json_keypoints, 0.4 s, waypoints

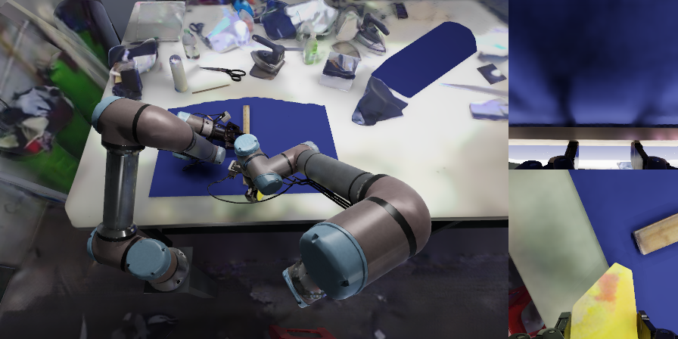R 275 -35 78, -8 -12 -99, 92 -39 -3, 63. L 565 21 31, 0 -87 -50, 100 0 0, 51. Camera -160 -29 1057, 48 1 -88, -1 -100 -2
{"right": {"points": [285.4, -20.9, 196.6, 237.2, -18.7, 79.1, 313.6, -51.5, 76.6]}, "left": {"points": [564.9, 124.9, 90.5, 600.1, 20.6, 31.0, 529.5, 20.8, 30.9]}}

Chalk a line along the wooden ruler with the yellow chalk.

{"right": {"points": [261.1, -32.8, 178.9, 222.2, -14.1, 61.0, 294.2, -29.7, 57.9]}, "left": {"points": [564.6, 128.2, 105.5, 602.3, 24.2, 45.6, 526.7, 24.3, 45.6]}}
